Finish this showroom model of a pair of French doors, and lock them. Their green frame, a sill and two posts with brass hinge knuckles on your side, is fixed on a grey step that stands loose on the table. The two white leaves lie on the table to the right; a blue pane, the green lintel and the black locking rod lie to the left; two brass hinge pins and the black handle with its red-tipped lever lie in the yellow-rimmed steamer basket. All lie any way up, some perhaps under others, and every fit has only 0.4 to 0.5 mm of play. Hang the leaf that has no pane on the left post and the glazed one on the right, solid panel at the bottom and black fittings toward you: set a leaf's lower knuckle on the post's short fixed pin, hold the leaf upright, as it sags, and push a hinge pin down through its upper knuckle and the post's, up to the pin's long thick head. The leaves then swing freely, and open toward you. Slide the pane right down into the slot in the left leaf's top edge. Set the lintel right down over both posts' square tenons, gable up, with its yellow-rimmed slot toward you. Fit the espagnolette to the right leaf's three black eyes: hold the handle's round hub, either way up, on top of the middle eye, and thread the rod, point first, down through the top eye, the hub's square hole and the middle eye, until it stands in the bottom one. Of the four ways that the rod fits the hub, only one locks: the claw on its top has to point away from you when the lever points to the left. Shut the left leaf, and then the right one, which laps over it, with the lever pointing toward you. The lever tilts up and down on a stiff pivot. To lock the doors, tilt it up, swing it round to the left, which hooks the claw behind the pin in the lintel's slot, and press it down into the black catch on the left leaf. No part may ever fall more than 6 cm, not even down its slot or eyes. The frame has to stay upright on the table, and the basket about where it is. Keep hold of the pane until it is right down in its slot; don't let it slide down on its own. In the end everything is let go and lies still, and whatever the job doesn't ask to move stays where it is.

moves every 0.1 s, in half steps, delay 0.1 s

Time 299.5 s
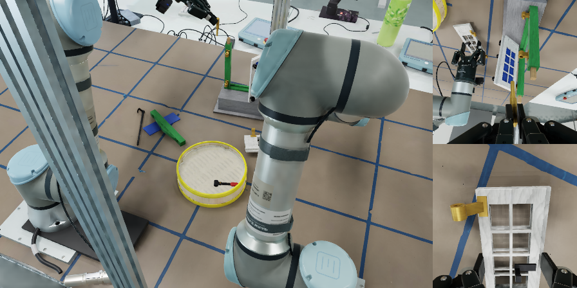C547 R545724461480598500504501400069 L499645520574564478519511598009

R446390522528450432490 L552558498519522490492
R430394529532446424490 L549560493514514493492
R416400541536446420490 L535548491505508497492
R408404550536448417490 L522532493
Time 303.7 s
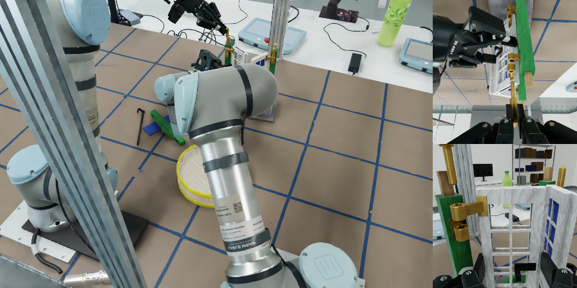C547 R520688514577522560562500421069 L507654520575562476530501595009

R500506500
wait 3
R500504500 L500506500
R500506500 L500512500
R500506500499500502490 L500518500
R500508500 L500524500
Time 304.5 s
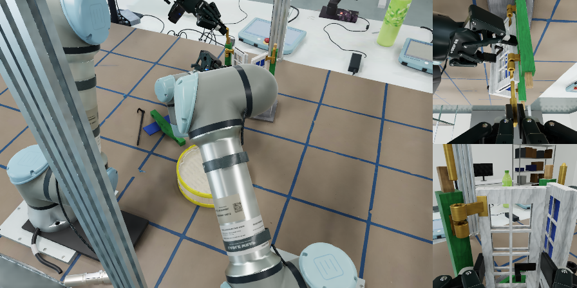C547 R520689514577522560562500421069 L507654520575562476530500595009

R500506500 L500528500502500501492
L500530500
L500524500
L500518500
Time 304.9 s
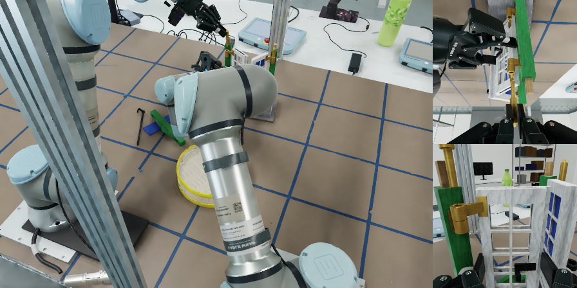C547 R520690514577523560562500421069 L507656520575562477530500595009

L500512500
L500508500
L501506498
hold
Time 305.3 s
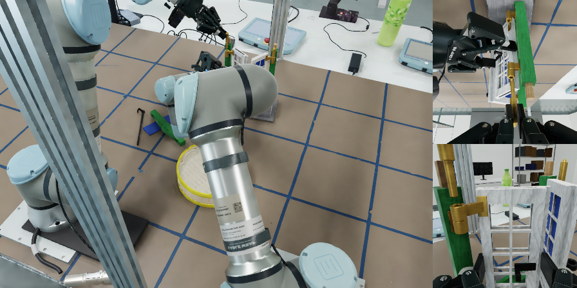C547 R520690514577523560562500421069 L506658520575563477530500595009

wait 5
L500502500
hold
L500504500
L500506500
L500506500
L500508500
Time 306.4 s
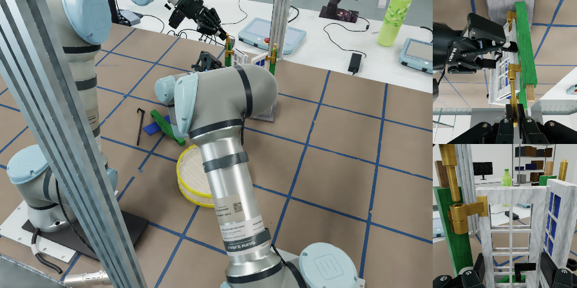C547 R520690514577523560562500421069 L507659519574563477530500595009

L500508500
L500508500
L500508500
L500508500
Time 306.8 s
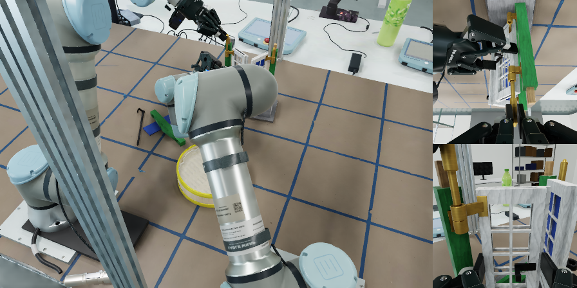C547 R520690514577523560562500421069 L507660519574563477530500595009

L500506500
L500506500
hold
hold
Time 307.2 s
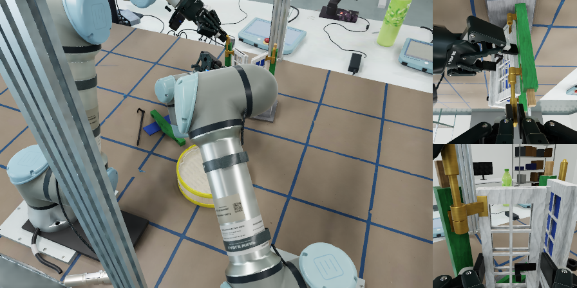C547 R520690514577523560562500421069 L507660519575562477530500595009

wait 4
L500502500
L500504500
L500506500
L500504500
L500506500
L500506500
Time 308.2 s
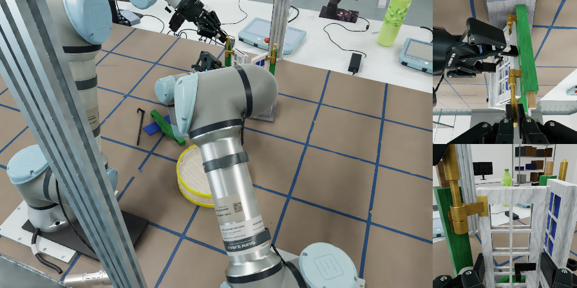C547 R520690514577523560562500421069 L507661519574563477530500595009

L502506501
L502506501
L500506500
L500506500
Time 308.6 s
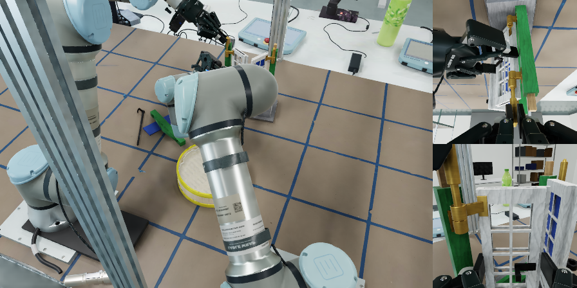C547 R520690514577523560562500421069 L507662519574563477530500595009

L500506500
L500506500
L500506500
L500506500
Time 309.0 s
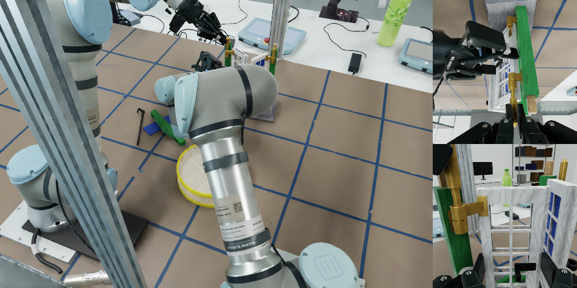C547 R520690514577523560562500421069 L507663519574563477530500595009

L500506500
L500506500
L500506500
L500506500
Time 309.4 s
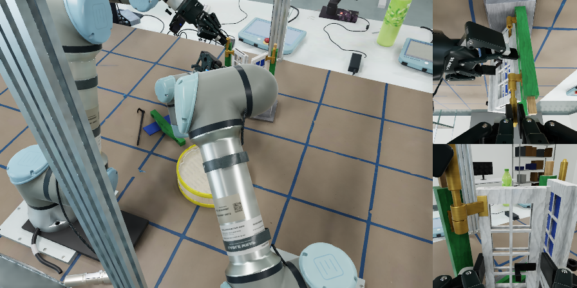C547 R520690515577523560562500421069 L507663520575562477530500595009

L499506502
L499506502
L497506500
L498504499
L498502499
hold
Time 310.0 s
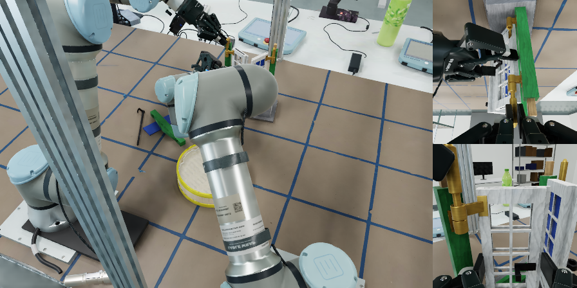C547 R520690515577523560562500421069 L507664519575562477530500595009

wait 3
L500502500
hold
R500500500 L500504500
L500504500
L502506501
L502508501
L502508501
L502508501
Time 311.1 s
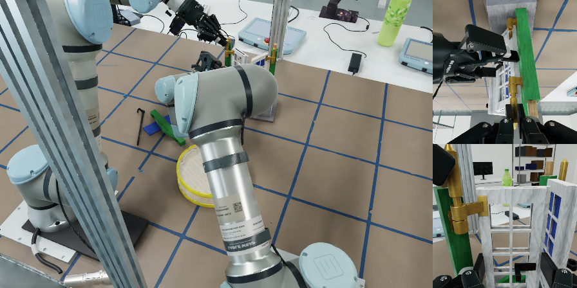C547 R520690515577523560562500421069 L507664519574563477530500595009

L502508501
L502508501
L502510501
L500508500
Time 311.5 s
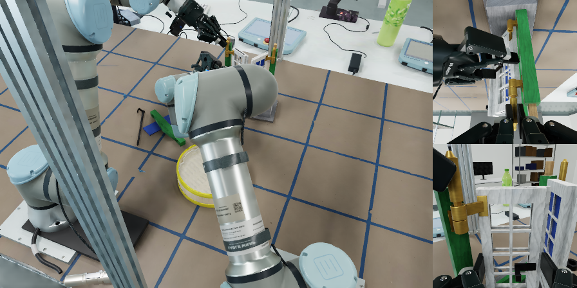C547 R520690515577523560562500421069 L507665519574563477530500595009

L500506500
hold
hold
hold
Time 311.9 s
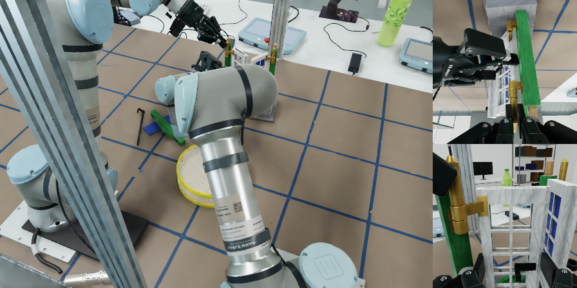C547 R520690515577523560562500421069 L507666519575563477530500595009

R500500500500500500514 L500502500500500500514
R500500500500500500507 L500502500500500500506
R500500500500500500507 L500502500500500500506
R500500500500500500507 L500502500500500500506
